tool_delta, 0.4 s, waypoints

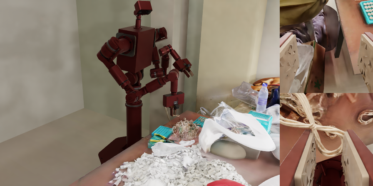R 223 768 1699, 1 100 0, -87 1 -49, 15. L 388 603 2059, 53 64 -56, -73 0 -69, 37. Base. Head -34 57. Camera 863, 0 34 94, 100 0 0

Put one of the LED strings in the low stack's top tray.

R540614543498499542485 L500500500500500500499 B500500500 E500500
